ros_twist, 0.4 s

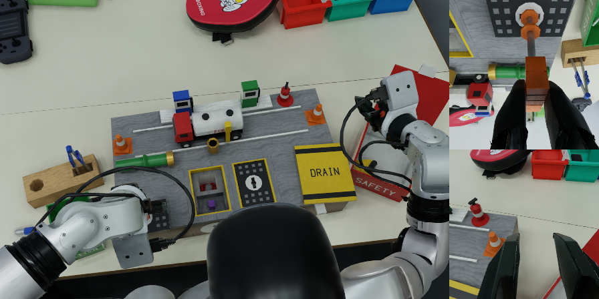R 363 -274 190, 89 18 -42, 20 -98 0, 28. L 223 167 185, 47 2 -88, -5 100 0, 13. Camera -55 55 849, 46 -7 -88, -14 -99 0

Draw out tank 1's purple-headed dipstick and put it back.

right_twist: {linear: {x: 0.000, y: 0.000, z: 0.000}, angular: {x: 0.00, y: 0.00, z: 0.00}}
right_gripper: {position: 0.029}
left_twist: {linear: {x: 0.003, y: 0.004, z: 0.002}, angular: {x: 0.02, y: -0.02, z: 0.00}}
left_gripper: {position: 0.000}
